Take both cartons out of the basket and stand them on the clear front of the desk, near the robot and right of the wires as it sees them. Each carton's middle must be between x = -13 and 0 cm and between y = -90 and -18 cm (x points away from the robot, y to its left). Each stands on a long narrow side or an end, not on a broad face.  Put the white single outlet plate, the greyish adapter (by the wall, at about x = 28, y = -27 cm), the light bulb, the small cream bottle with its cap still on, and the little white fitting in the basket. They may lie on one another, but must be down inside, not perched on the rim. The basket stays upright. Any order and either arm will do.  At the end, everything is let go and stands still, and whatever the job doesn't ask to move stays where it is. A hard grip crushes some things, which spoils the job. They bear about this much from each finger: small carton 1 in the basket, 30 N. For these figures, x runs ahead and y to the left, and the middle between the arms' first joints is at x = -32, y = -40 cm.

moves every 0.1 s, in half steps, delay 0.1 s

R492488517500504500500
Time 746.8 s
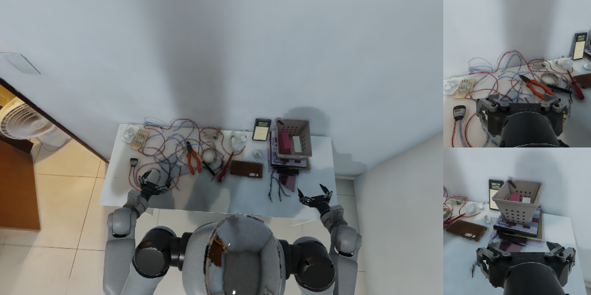C569 R603777317485559580598499518102e586738172 L434774329528557577593503464102e420729181

R484476537498508501500
R473462554501508502500e572500527
R472458559503506501500e648442522
R466466554497504499500
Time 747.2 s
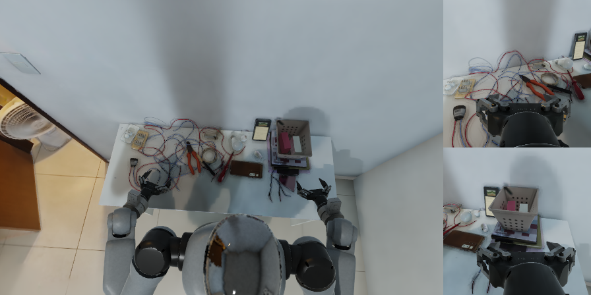C569 R601772325490558581599501511102e594739176 L434774329528557577593503464102e420729181

R462468556497506499500
R461462564497508499500e651454602
R461458568496508501500e641464632
R465458571493506497500
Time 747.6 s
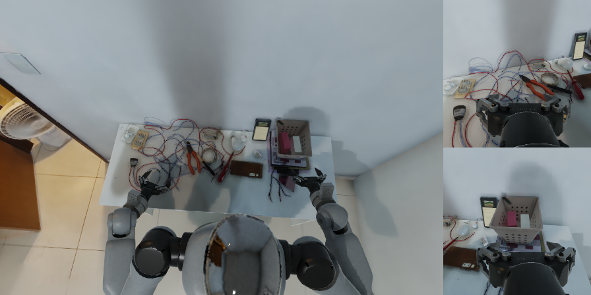C569 R595766337496560580600503503102e625728191 L434774329528557577593503464102e420729181

R469460573491508497500
R478470569489508498500e583464670
R487476564488506496500e562458658
R500488555481506493500
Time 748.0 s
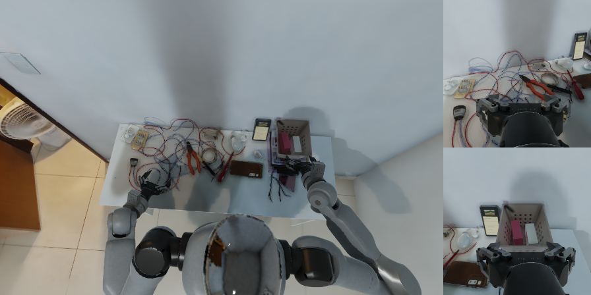C569 R589760349501567574600503496102e643725223 L434774329528557577593503464102e420729181

R502492554478506495500
R501496557477506498500e512470631
R508500557475506498500e508452626
R513508553472504497500
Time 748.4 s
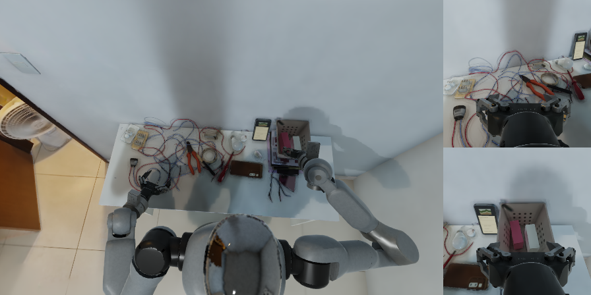C569 R588761358505580560600500492102e646720249 L434774329528557577593503464102e420729181

R511514553472502497500
R515522545477498498500
R514526536480494499500
R520530523483494499500
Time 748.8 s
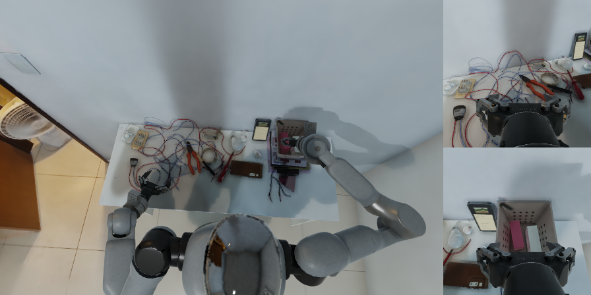C569 R588765366503590544600499494102e647705267 L434774329528557577593503464102e420729181

R522530519486492500500
R518532512488490500500
R521528510490490499500
R515516505494494499500
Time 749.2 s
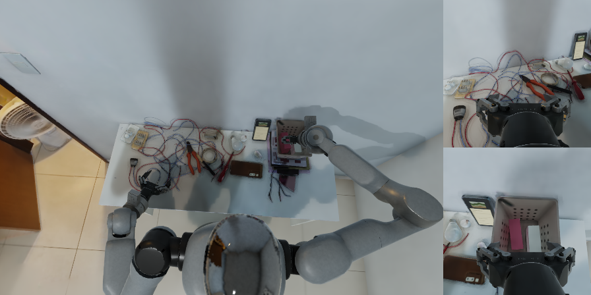C569 R590772369498594535600501501102e647685273 L434774329528557577593503464102e420729181

R515502505
R504500502
hold
hold
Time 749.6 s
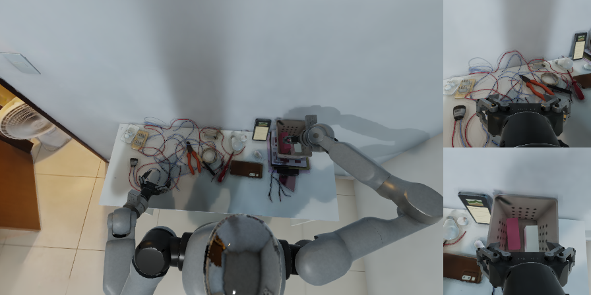C569 R591773369499594534600501502102e646679275 L434774329528557577593503464102e420729181

hold
R501512504
R501524509
R502540511
R503546512e489492524
R500546512e486486526
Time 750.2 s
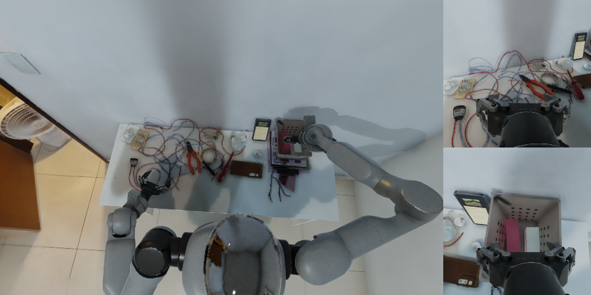C569 R591778371498594534600501503102e645680277 L434774329528557577593503464102e420729181

R504538514
R502526511
R503520505
R501512504e490478511
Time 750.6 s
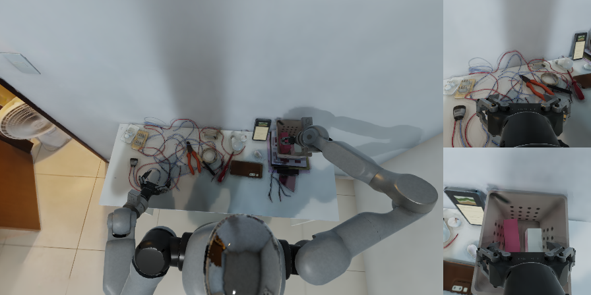C569 R592785374499594534600500503102e643679281 L434774329528557577593503464102e420729181

R501508502e489470512
R503500501500498500494
R503500501500500500494
R503500501500500500488
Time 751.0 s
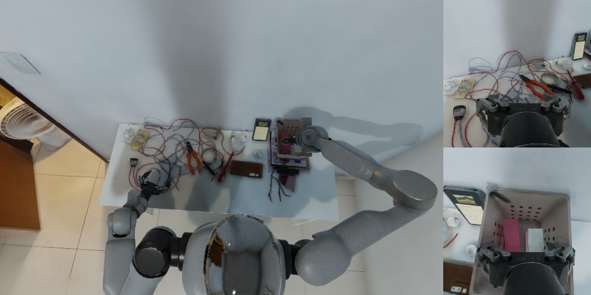C569 R591786374498594534600501503100e641676283 L434774329528557577593503464102e420729181

R500500500500500500488
R498500501500500500488
R500500500500500500488
R500500500500500500488
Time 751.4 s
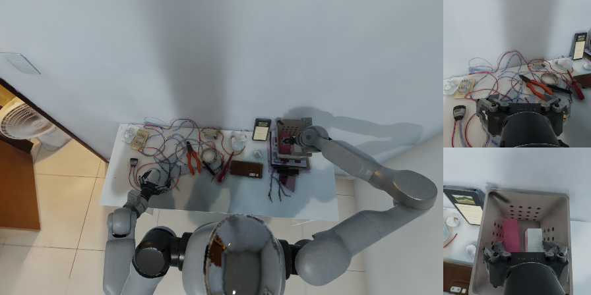C569 R592786374498594534600501503086e641676283 L434774329528557577593503464102e420729181

R500500500500500500488
R500500500500500500488
R500500500500500500488
R500500500500500500488
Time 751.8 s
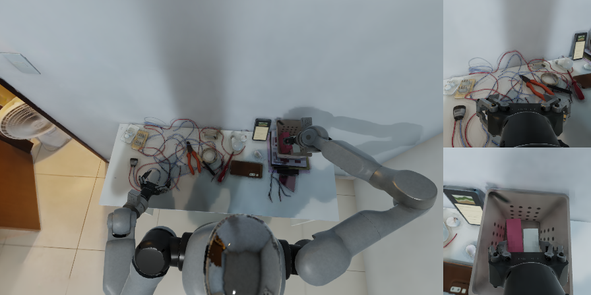C569 R592786374498594534600501503070e641676283 L434774329528557577593503464102e420729181

R500500500500500500490
R500500500500500500493
R500500500500500500494
R500500500500500500495
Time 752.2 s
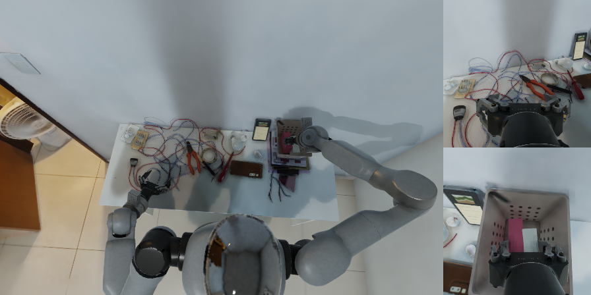C569 R592786374498594534600501503064e641676283 L434774329528557577593503464102e420729181

R500500500500500500495
R500500500500500500505
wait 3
R499478503
R501458504
R500430507503504501500
R502418506503506501500e499456484
R501402504502510499500e496448483
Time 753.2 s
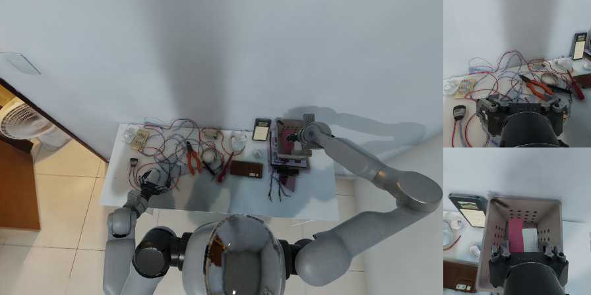C569 R592777374499594534600501501064e642672281 L434774329528557577593503464102e420729181

R506394501501514497500
R504398488502518499500
R509406477503522501500
R515430454503522501500
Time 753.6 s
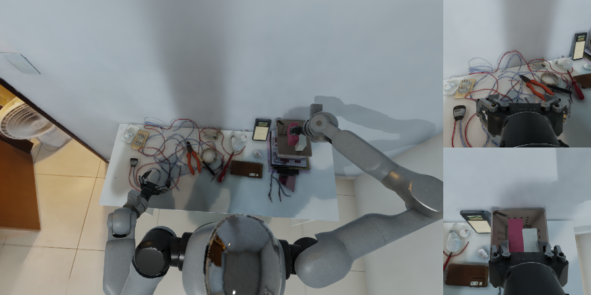C569 R593758372504594533599500488064e642664276 L434774329528557577593503464102e420729181

R522448438502522499500
R527474413500522500500
R532488403501520502500
R533500393499520503500
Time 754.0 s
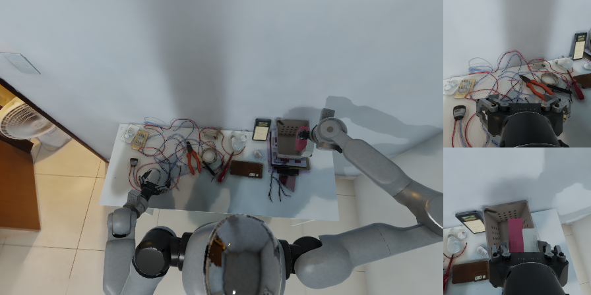C569 R599749359510594533596500472064e646664264 L434774329528557577593503464102e420729181

R530502392500520500500
R526516397500516500500
R522528402501512502500
R522548414501510502500
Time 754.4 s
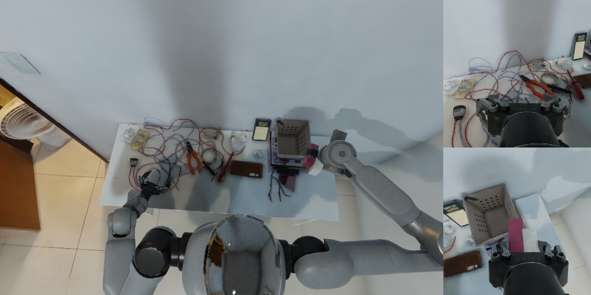C569 R606751338514594531591500459064e652676244 L434774329528557577593503464102e420729181

R517562420499506503500
R516580422
R514592426
R511596429
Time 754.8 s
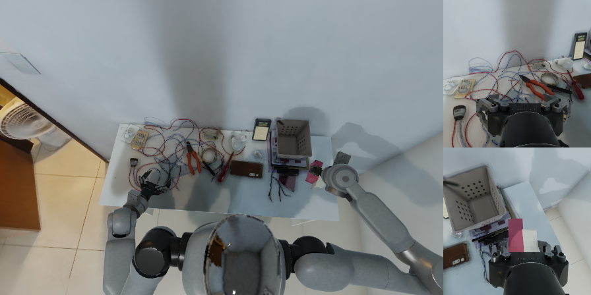C569 R612763323516594532590500456064e651693226 L434774329528557577593503464102e420729181

R510596427e471520409
R509592434e477486424
R513588436
R510578453
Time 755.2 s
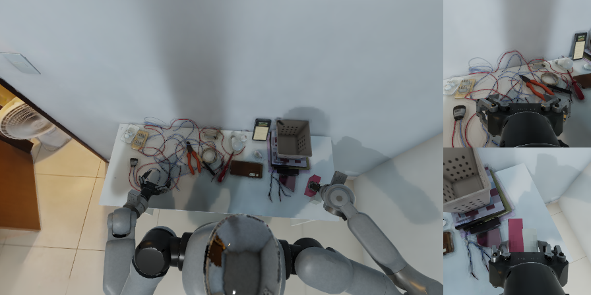C569 R614781311515594532590501456064e647699210 L434774329528557577593503464102e420729181

R505572463
R503556479e508468512
R501546487e515464526
R504532495
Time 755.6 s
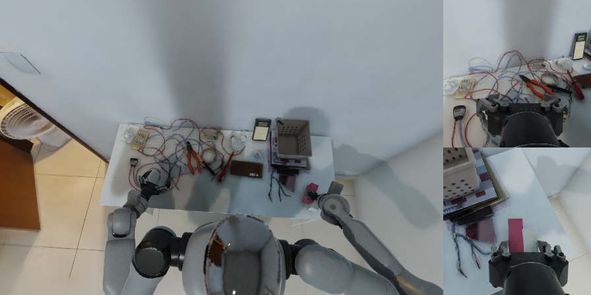C569 R615794306514594531589501455064e646696207 L434774329528557577593503464102e420729181

R504524495
R501512497500500500516
R499504498500500500516
R500502500500500500512
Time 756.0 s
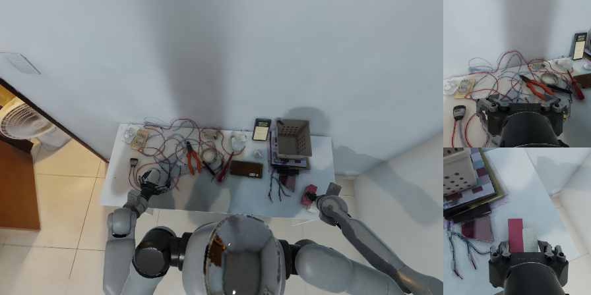C569 R615798305514594531590501455071e647694210 L434774329528557577593503464102e420729181

hold
hold
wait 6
R501482502 L483502518496500501500
R502464506 L467506538492500503500
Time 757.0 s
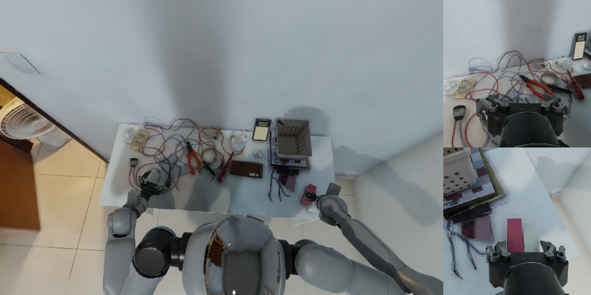C569 R615798305514594530590501456078e647694210 L434774329528558577593502464102e418729182

R495448515502498499500 L447508558489500505500e401506575
R492442520503496498500 L438510567486500504500e384490590
R480448528506490498500e504488509 L424514578484502508500
R473454535507486500500e508482519 L419516584484500508500
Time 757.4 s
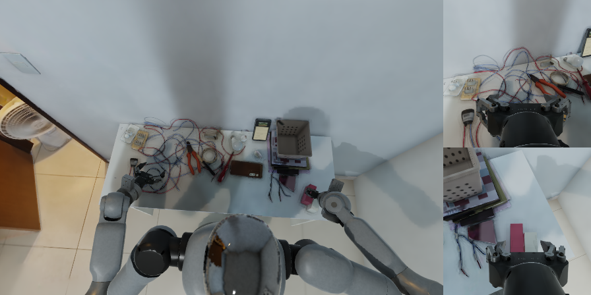C569 R615789308515594531590500457078e647695209 L425775341527565571593501463102e400728197

R460472538508478497500 L414516585482500509500
R452482543509472496500 L414520580481500508500e400400625
R447494539508472497500 L411522582481500508500
R450498537508474497500 L408524582479498509500
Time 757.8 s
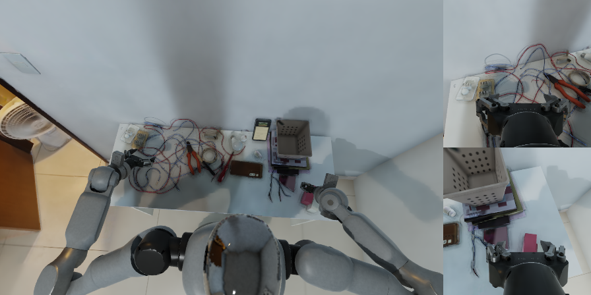C569 R607783316511591539596501472078e649692215 L410778358526574562592501461102e377712223

R457498533506478498500 L411530580479498509460
R464500526506480498500 L411532580480500510460e472402640
R483500514504488499500 L409538576478500510460e489392651
R496502501 L406540576477500513478
